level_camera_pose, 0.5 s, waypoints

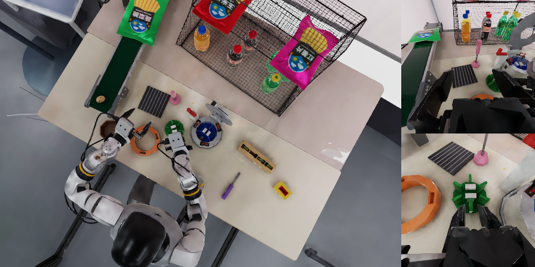R -95 1244 104, -19 71 68, 96 0 27, 23. L -215 1125 167, 57 36 74, 79 0 -61, 72. Camera 1268, 0 100 9, 100 0 0
R476811276481571568596500527023 L446781292557536574579500439072

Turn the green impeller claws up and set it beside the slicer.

R478803272481571568596500527024 L454809308511576564599499484044
